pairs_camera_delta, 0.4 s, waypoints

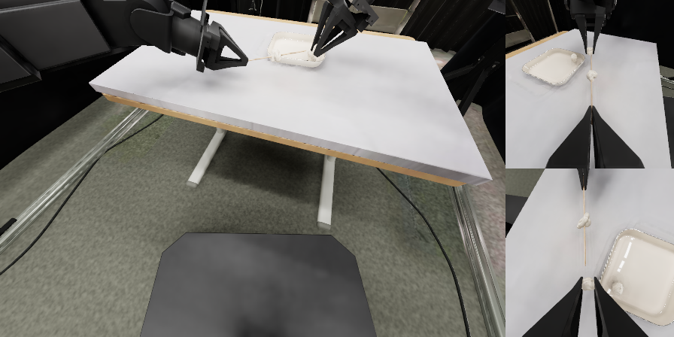R 144 -266 355, -49 50 71, -14 -85 51, 16. L -22 -234 346, 88 10 46, 17 85 -50, 1. Base. Camera 226, 1 -51 -86

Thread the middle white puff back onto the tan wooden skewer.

R: position x=-3 y=+1 z=-1 rotation rx=-0.1 ry=+0.0 rz=-0.2 grip=-2 | L: position x=+3 y=+2 z=-2 rotation rx=-0.1 ry=-0.1 rz=+0.4 grip=-1 | base forward=+0 left=+0 turn_left=+0.0
